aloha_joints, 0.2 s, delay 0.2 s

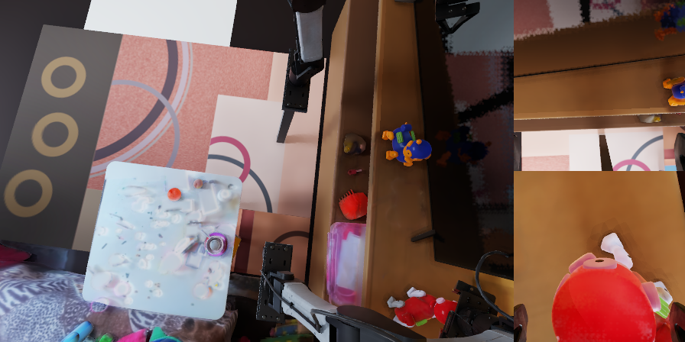R joints 4 107 93 -64 5 22, 403 -295 425, 22 -8 -97, -31 -95 0, 91. L joints 12 77 97 -84 7 11, 274 347 592, 46 -3 -89, -1 -100 3, 98. Camera -74 -136 1091, -2 16 -99, 99 13 0
[0.214, 1.343, 1.697, -1.462, 0.125, 0.186, 1.00, 0.073, 1.873, 1.630, -1.111, 0.089, 0.380, 0.93]

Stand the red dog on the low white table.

[0.214, 1.343, 1.697, -1.462, 0.125, 0.186, 1.00, 0.062, 1.886, 1.596, -1.067, 0.086, 0.369, 0.92]
